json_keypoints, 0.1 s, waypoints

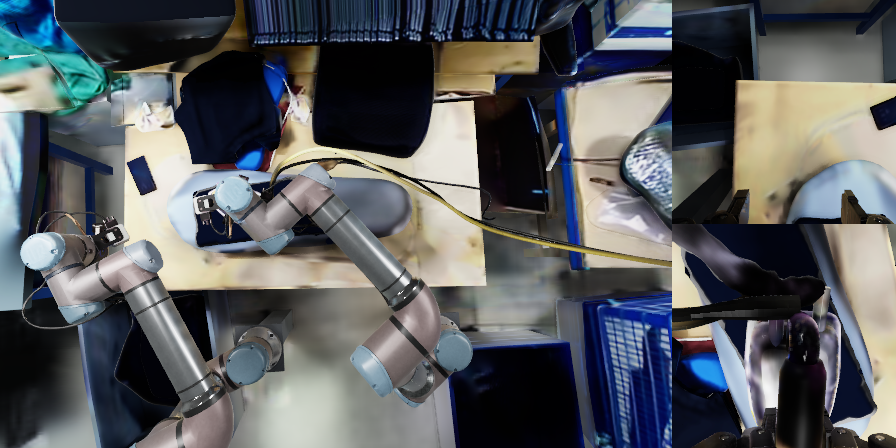R 465 291 325, 8 20 -98, -93 38 0, 31. L 347 611 353, 1 0 -100, 100 -4 1, 70. Camera 297 28 1543, 7 -1 -100, -6 -100 0
{"right": {"points": [456.0, 267.2, 441.8, 489.1, 281.8, 324.6, 441.8, 301.2, 324.8]}, "left": {"points": [346.6, 610.8, 472.6, 392.2, 609.2, 352.9, 302.3, 613.0, 352.4]}}

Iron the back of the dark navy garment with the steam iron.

{"right": {"points": [453.9, 260.1, 445.9, 472.5, 280.6, 328.7, 454.0, 288.2, 328.8]}, "left": {"points": [345.8, 611.6, 472.5, 392.6, 609.9, 353.2, 302.4, 613.8, 351.9]}}
